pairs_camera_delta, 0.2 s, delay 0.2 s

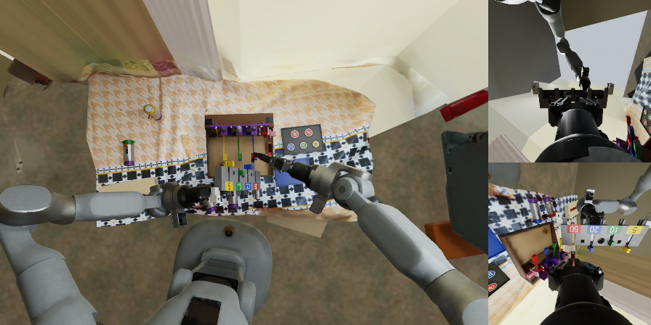R 39 -23 826, -82 -34 46, -47 -7 -88, 7. L -18 65 761, 87 -22 -44, 47 9 88, 13. Camera 1082, 0 -11 -99

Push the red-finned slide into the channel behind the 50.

R: position x=+1 y=+2 z=+0 rotation rx=-0.5 ry=-0.1 rz=-0.3 grip=-7 | L: rotation rx=+0.0 ry=+0.1 rz=-0.1 grip=-13
